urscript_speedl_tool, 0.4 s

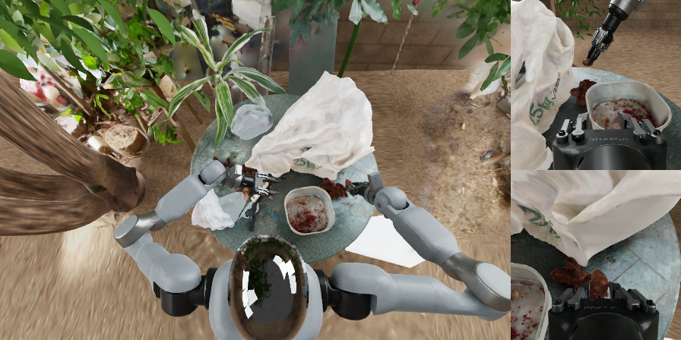R 400 1193 457, -15 83 53, 96 0 27, 30. L 79 1142 425, 88 47 -2, -2 0 -100, 47. Camera 1313, -1 91 41, 100 2 0

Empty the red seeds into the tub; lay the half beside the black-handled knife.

speedl(in_tool([-0.012, -0.134, -0.032, 0.39, 0.17, -0.55]), a=5) # right
rq_move(196) # right
speedl(in_tool([0.022, 0.022, 0.092, -0.39, 0.01, 0.21]), a=5) # left
rq_move(138) # left
